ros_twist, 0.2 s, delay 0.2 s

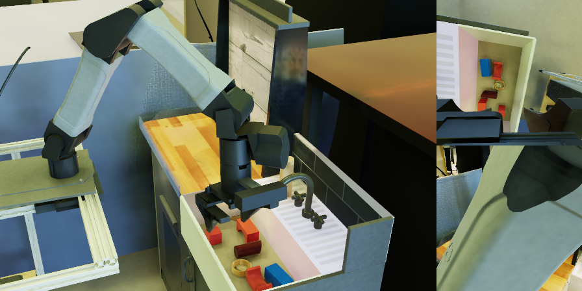R 278 -240 127, -2 -14 -99, -99 -13 4, 74. Camera -40 -1031 761, 31 82 -48, 93 -36 0

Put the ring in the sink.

twist: {linear: {x: -0.002, y: 0.001, z: -0.003}, angular: {x: 0.00, y: 0.00, z: 0.00}}
gripper: {position: 0.074}
